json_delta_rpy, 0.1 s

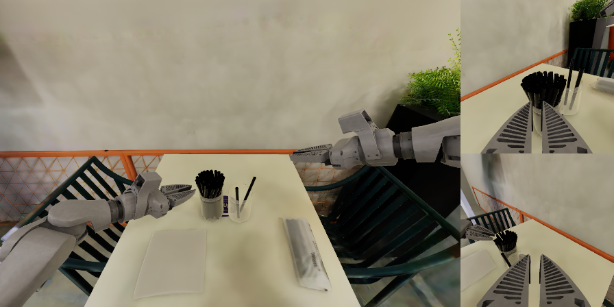R 531 -183 330, 57 65 -50, 75 -66 -1, 19. L 526 168 181, 70 -60 -40, -68 -72 -12, 17. Base. Camera 46 23 660, 83 0 -56, 1 -100 0

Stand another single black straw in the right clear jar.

{"left": {"position": {"x": 3.6, "y": -4.9, "z": 0.0}}}
